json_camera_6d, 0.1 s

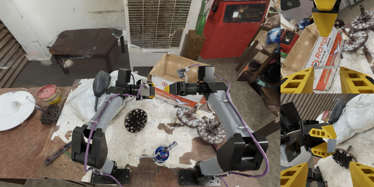R 139 -22 683, -92 0 40, 40 0 92, 57. L 69 -15 721, 92 1 40, 1 100 -5, 34. Camera 840, -1 -63 -78
{"right": {"position": [0.139, -0.022, 0.683], "rotation": [-0.002, -1.000, -0.003, 0.402, -0.004, 0.916], "gripper": 0.057}, "left": {"position": [0.069, -0.015, 0.721], "rotation": [0.400, -0.052, -0.915, 0.008, 0.999, -0.054], "gripper": 0.034}}

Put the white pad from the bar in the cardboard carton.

{"right": {"position": [0.135, -0.021, 0.683], "rotation": [0.000, -1.000, 0.005, 0.398, 0.005, 0.917], "gripper": 0.058}, "left": {"position": [0.069, -0.015, 0.721], "rotation": [0.400, -0.053, -0.915, 0.008, 0.998, -0.055], "gripper": 0.029}}
